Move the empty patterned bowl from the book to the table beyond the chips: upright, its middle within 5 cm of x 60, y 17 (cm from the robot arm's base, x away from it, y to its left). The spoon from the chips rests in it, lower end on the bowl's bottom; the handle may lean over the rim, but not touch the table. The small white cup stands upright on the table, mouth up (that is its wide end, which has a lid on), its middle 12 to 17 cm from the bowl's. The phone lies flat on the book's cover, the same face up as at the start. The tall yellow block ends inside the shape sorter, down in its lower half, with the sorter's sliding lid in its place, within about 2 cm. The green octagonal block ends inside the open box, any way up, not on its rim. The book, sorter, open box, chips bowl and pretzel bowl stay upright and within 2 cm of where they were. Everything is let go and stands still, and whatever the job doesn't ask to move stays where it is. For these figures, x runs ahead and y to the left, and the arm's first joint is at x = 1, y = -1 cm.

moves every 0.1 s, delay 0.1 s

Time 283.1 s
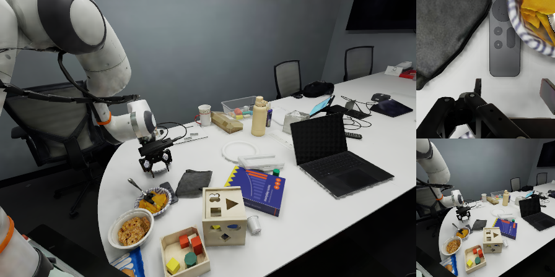C531 R441647414515597483412505452069e428494349

R501505500497499504500
R499504503497500504500
R497504504498500503500
R497504506
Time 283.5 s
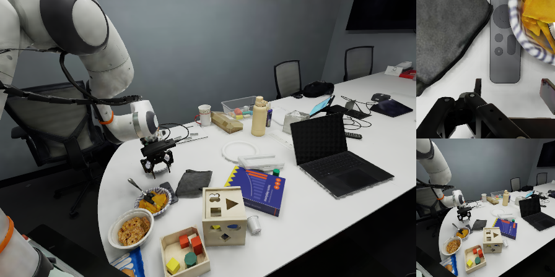C531 R442647412513597481413502451069e429494348

R497504506
R498504506
R499503506
R500503506
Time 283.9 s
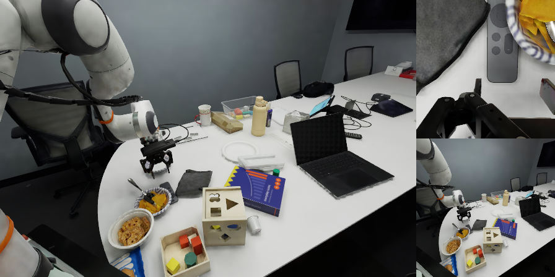C531 R441648413512597481413501451069e429495349

R501502505
R500502503
hold
hold
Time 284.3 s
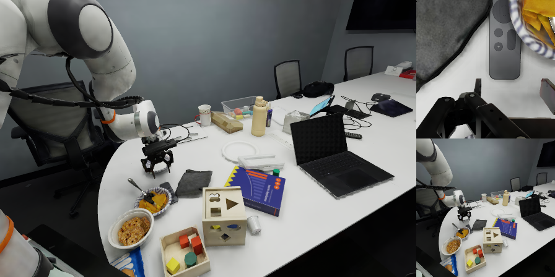C531 R441649414511597480413500451069e430496349

hold
R500498499
R500498499
R500498499
R500498499
R500498499
R500498499
R500498499
R501505498
R502512496500499500500
R502518495
R503524494
R504521497
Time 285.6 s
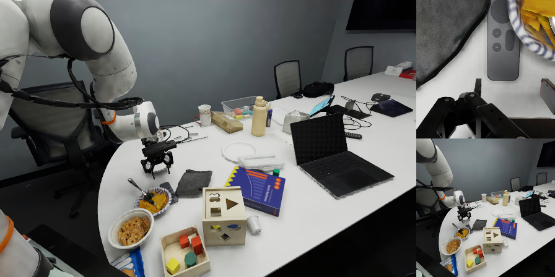C531 R441651413510597479413498451069e431497350

R506522499
R506520501502498498500
R507520503502498498500
R506516504502499498500
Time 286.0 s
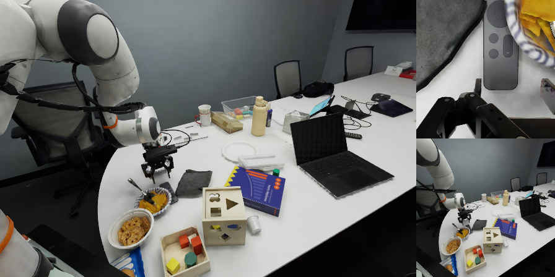C531 R441655411509597478413497451069e432500352

R506516505503499498500
R505516505503499498500
R505516504503499498500
R505517504502499498500
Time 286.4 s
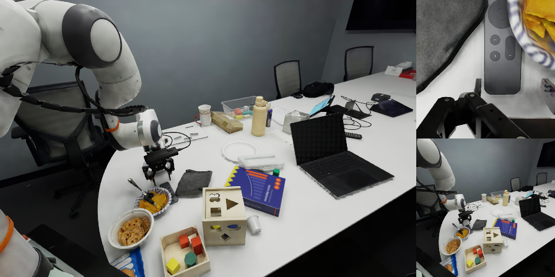C531 R441657410509597478413497451069e432501352

R505516504502499497500
R505513505502499497500
R505511506502499497500
R504509506503499498500
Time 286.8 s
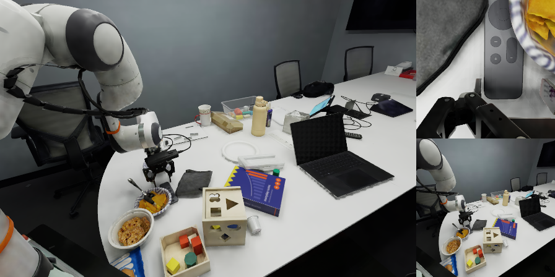C531 R441660410509597478413497451069e432503353

R505508506503499498500
R505507505503499498500
R505507505502499498500
R503507504
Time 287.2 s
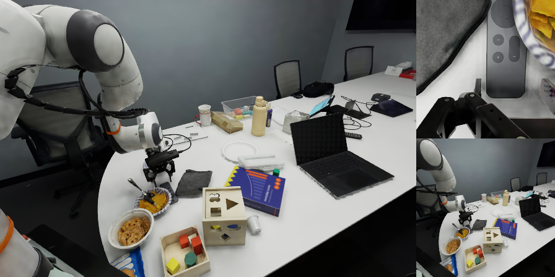C531 R442660411510597479413498450069e432503354

R501505503
R500503502
hold
hold
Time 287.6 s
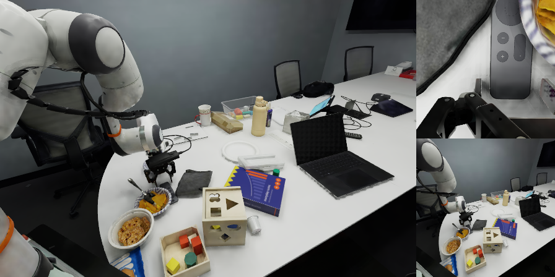C531 R442662411511597480414499450069e432504355

hold
R501499500500500500460
R500499499500500500460
R500499499500500500460
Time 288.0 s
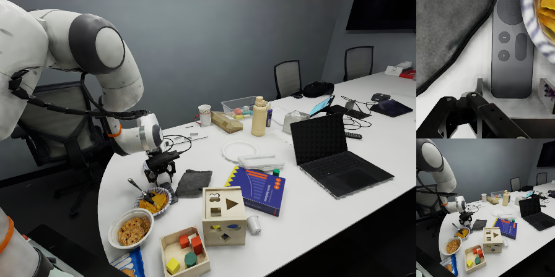C531 R443662412511597480413499450061e432505355

R500499499500500500460
R500499499500500500460
R500499499500500500460
R500499499500500500460
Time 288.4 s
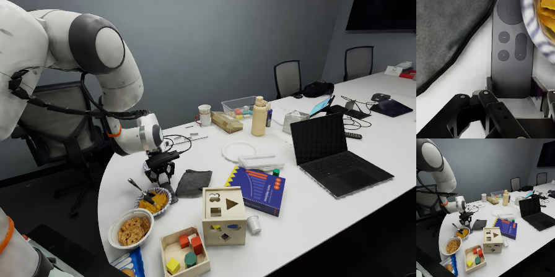C531 R443662412511597480413500450046e432505355

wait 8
R501499501
R502499503
R501499506
R500498509
R498498512501500500490
R496498515
R493496517503500502490
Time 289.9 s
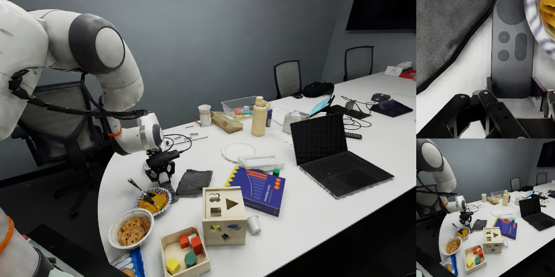C531 R443661413511598481413500450046e432505355

R491494519504501503490
R489491520507501505490
R488487520509501507490
R488482519512501509490
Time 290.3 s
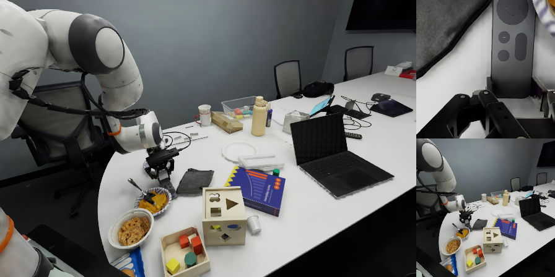C531 R441660419510599487414502449046e432504354

R489477516514501511490
R489473517512500510490
R488471520509500509490
R495467523503500505490
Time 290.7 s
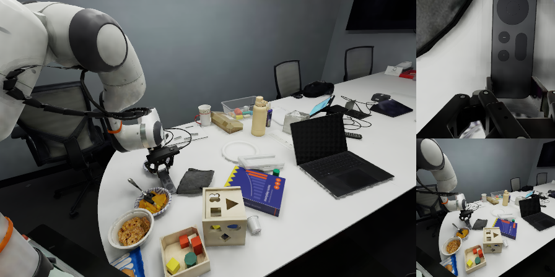C531 R439654425502600500413502451046e435501351

R500464526498500502490
R517469516496501501490
R530474507495502501490
R540481497495503501490
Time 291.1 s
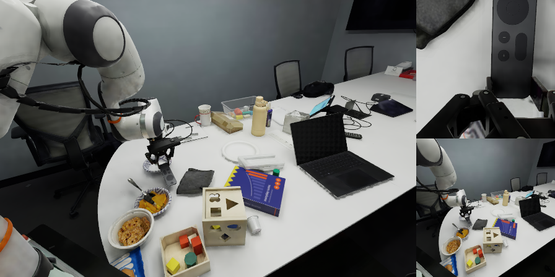C531 R443645431502600500412502453046e436499348

R533488494496503502490
R533489493496503502490
R533489494496503502490
R537486494496503502490
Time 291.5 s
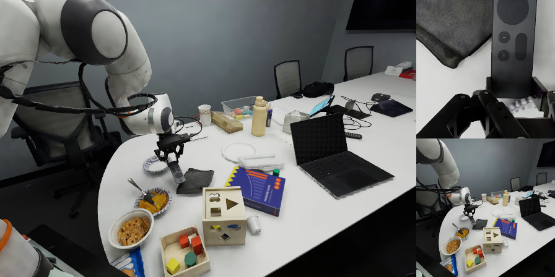C531 R454643428503600498410502456046e439498346

R530487496497502502490
R532487495496502502490
R535488494496503502490
R540487493496503501490
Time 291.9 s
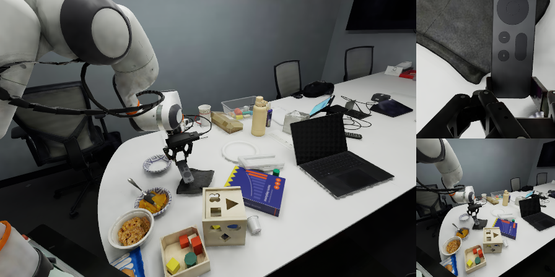C531 R464640426504600495409501459046e442497344

R532489495496502501490
R534490494496503502490
R535491494496503502490
R540492494496503502490
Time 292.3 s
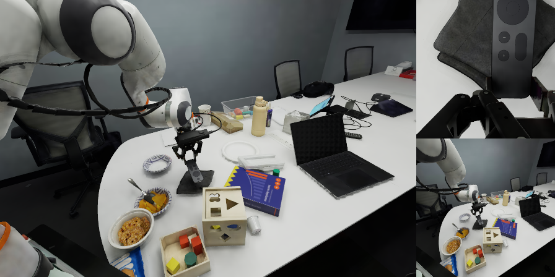C531 R476638424505600492407502463046e445497342

R532494496497502502490
R534498497497503503490
R535502497497503503490
R541505496496504503490
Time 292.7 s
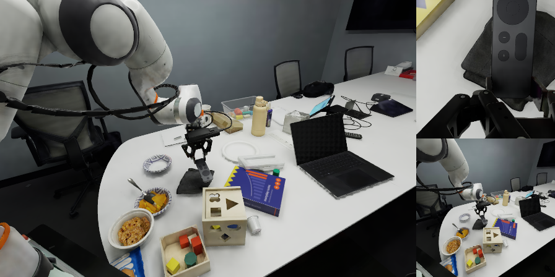C531 R488635420506599490406502467046e447498341

R533506499497503503490
R534507499497503503490
R536508499497503504490
R541508498497503504490
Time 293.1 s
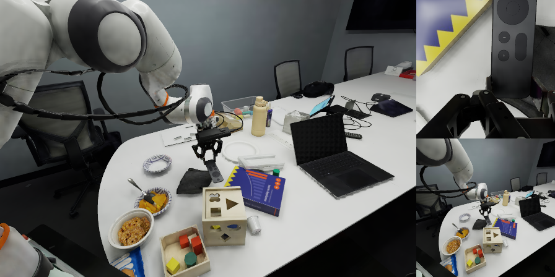C531 R499635418507599487404503471046e450501341

R534507500498502504490
R535509500498503503490
R537509499497503503490
R541510498497504503490
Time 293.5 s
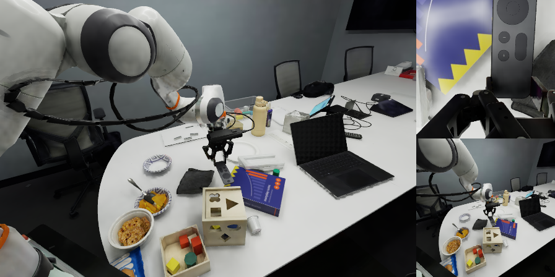C531 R512636415507598484403503475046e454506341

R533509501498503504490
R535510500498503504490
R538511500498503504490
R541511499497503503490
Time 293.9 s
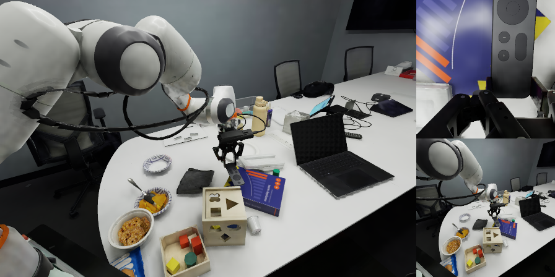C531 R523637412507598481402503479046e457512342

R534511500498503504490
R529516502499502504490
R524519503499502504490
R521521503499501504490
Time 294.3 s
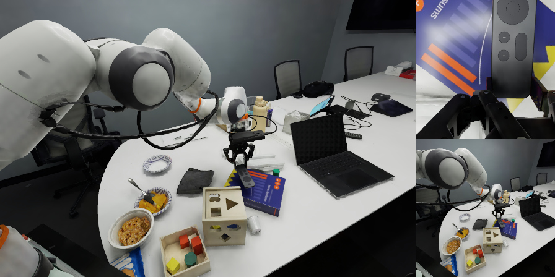C531 R534639411507597478402503482046e461519343

R518520503500501504490
R512517503500501504490
R507516503500500504490
R503515504500500504490
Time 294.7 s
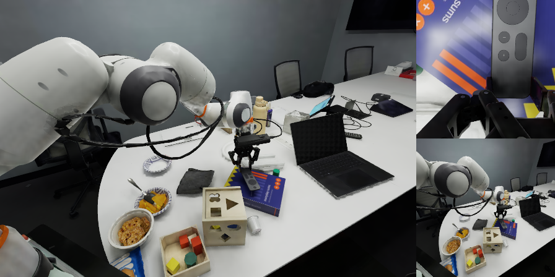C531 R538643410507597477401503484046e462526344

R500515504501500504490
R499515503501499504490
R499515503501499504490
R499515503501499504490
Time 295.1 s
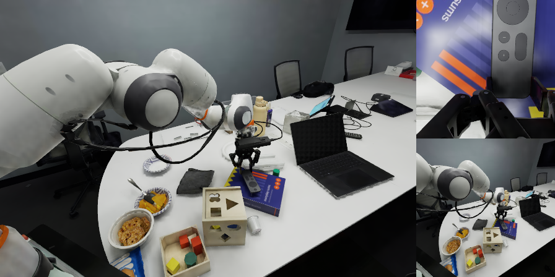C531 R538646410507597477401503484046e463529344

R500513504501499504490
R500510504501499504490
R500508504501500504490
R499506504501500504490
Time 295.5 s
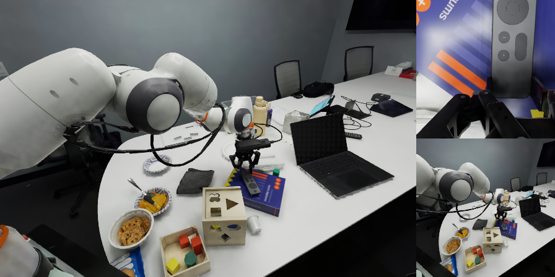C531 R539648410507597477401503484046e463531344

R498505503501500504490
R498505502501499504490
R499504502500499503490
R500503501
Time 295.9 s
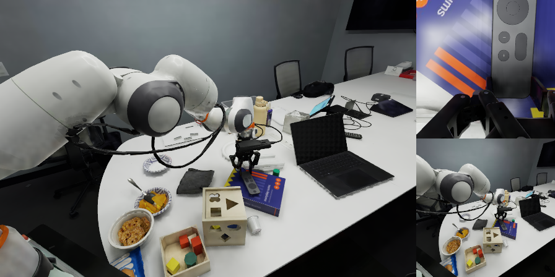C531 R538649411504597477401500483046e463532345

R501502501
hold
hold
hold
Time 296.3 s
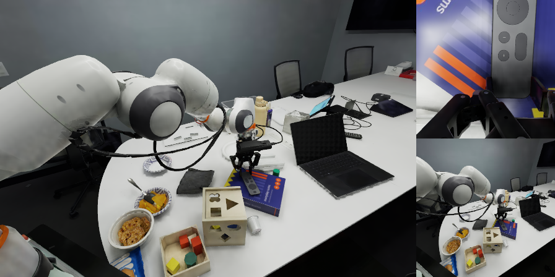C531 R538649411503597477401499483046e463534345

hold
hold
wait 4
R499499499500500500519
R499499499500500500519
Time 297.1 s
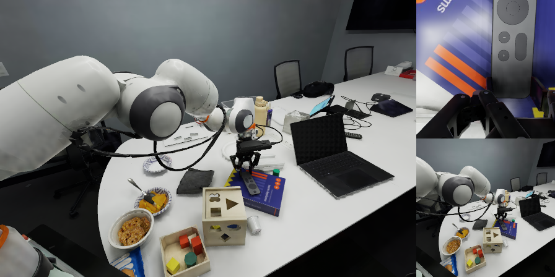C531 R538649411504597477401500483046e463534345

R499499499500500500519
R499499499500500500512
hold
hold
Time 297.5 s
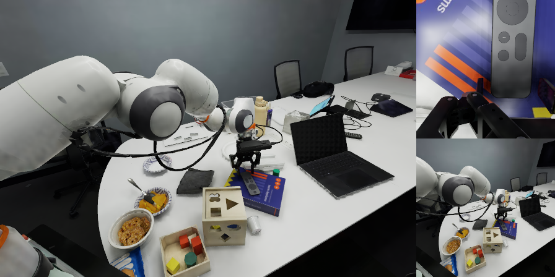C531 R538649411504597477401500483064e463534345

hold
hold
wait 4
R500485498
R501470497
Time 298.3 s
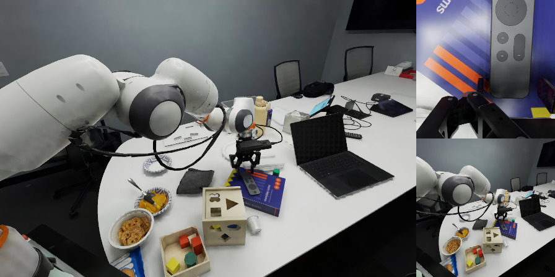C531 R538649411503597477401499483064e463533345

R502456482499503502500
R503448467497504505500
R503449450496506508509
R504452440496506510509
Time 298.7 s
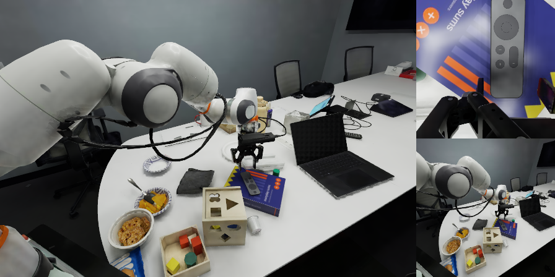C531 R540637407502597475401498486065e463525342

R502464440496506510511
R500473445497505509500
R499480452497504509500
R496488469498502506500
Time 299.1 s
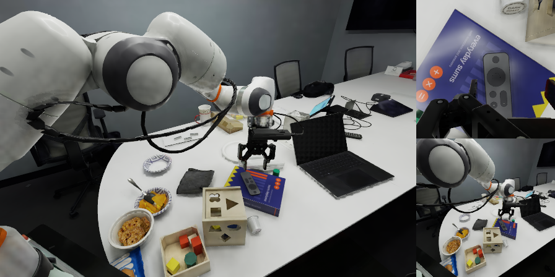C531 R542625389492595471401489493078e465514335

R498492470498502506505
R499494467498503506505
R501494460498503507500
R502496469499502505500
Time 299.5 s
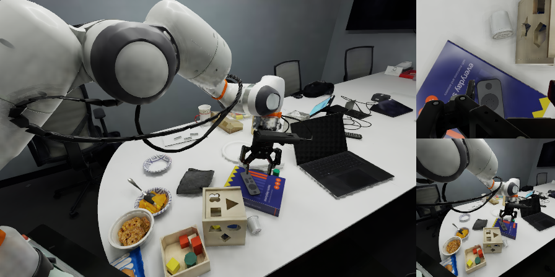C531 R542622376484593468402483498083e466510331

R503502468499503506500
R502508467498503507500
R503513463497504508500
R504525468497505508505
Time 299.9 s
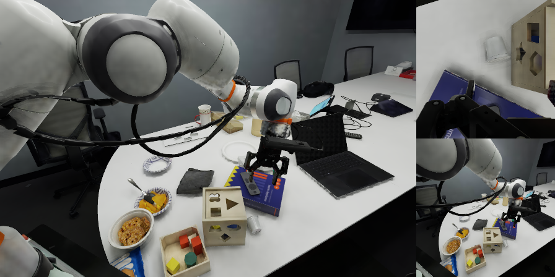C531 R543623366479592466403478502083e468509327

R505536475497505508505
R506543483498505508500
R508538492498503506500
R510535500499502505500
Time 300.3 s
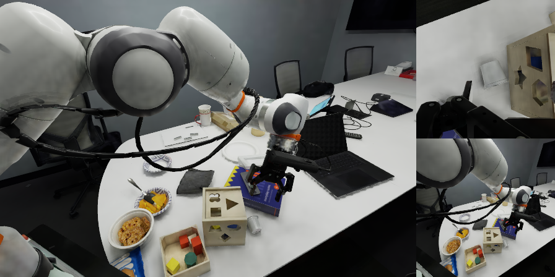C531 R542632354469588463405470509088e471515326

R510530505500502504500
R510527507500502504500
R510525507500502503500
R510523506
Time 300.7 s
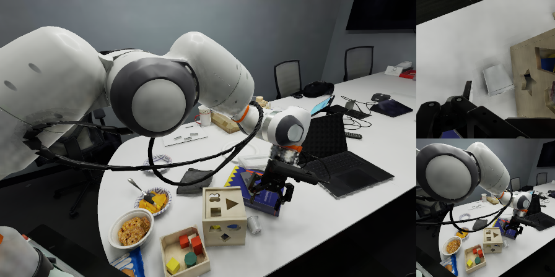C531 R542638354465586462406467512088e474522327

R510520506501501502500
R509518505
R509516505501501502500
R508516504500502502500
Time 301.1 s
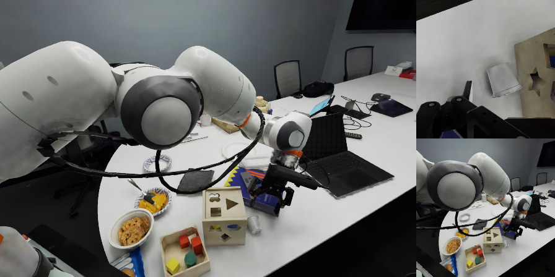C531 R542642354463585462407466513088e475527327

R508516504
R508514505
R508512505
R508509505
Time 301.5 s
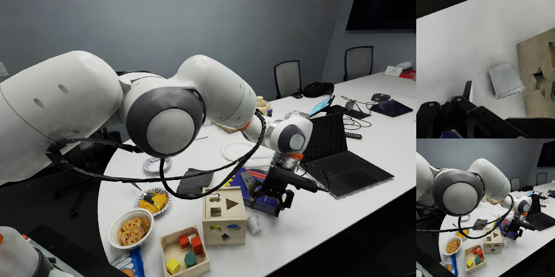C531 R542644354462584462408464514088e475531327

R507507505
R507507504
R506507504
R507506504
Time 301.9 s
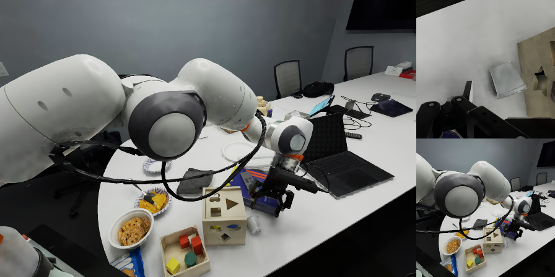C531 R542646354461584461408464514088e476533328

R508502505
R509498505
R507495504
R505495503
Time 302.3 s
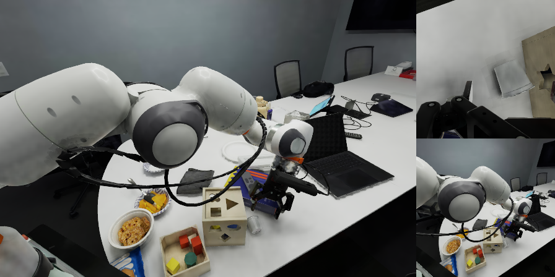C531 R543647355461584462408464515088e476536328

R501497501
R499499501
R498500500
R497500500
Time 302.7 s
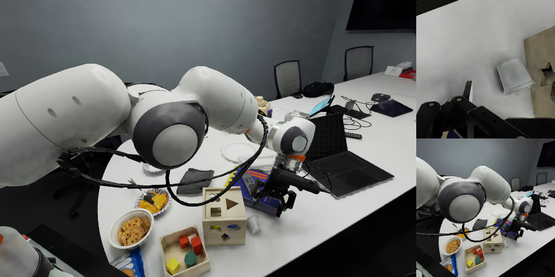C531 R545646355462584463408464514088e476536328

R498500500
R498500500
R498500499
R498500499
R498500499
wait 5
R499503498
R497507496
R495510495
R495512494500501499500
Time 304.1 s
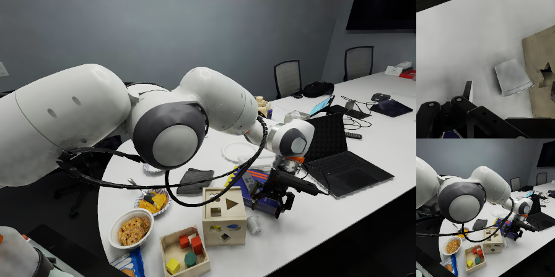C531 R543648354461584463408463514088e476536327

R495512494
R495512494
R495512495
R496512495
